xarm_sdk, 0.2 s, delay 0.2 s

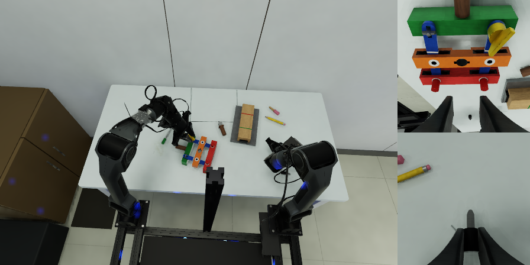R 302 -345 51, 61 -44 -66, -68 -71 -16, 13. L 289 83 148, -13 -48 -87, 96 -27 0, 25. Camera -179 21 1016, 49 3 -87, 4 -100 -1
right.set_servo_cartesian([302.1, -344.8, 50.6, -166.6, -47.1, -53.7])
right.set_gripper_position(112)
left.set_servo_cartesian([289.1, 83.5, 148.1, 179.8, 29.9, 73.9])
left.set_gripper_position(212)

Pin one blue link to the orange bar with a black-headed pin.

right.set_servo_cartesian([302.3, -303.6, 61.5, -149.0, -33.3, -65.3])
right.set_gripper_position(0)
left.set_servo_cartesian([289.0, 83.5, 148.0, 179.7, 29.9, 73.9])
left.set_gripper_position(218)
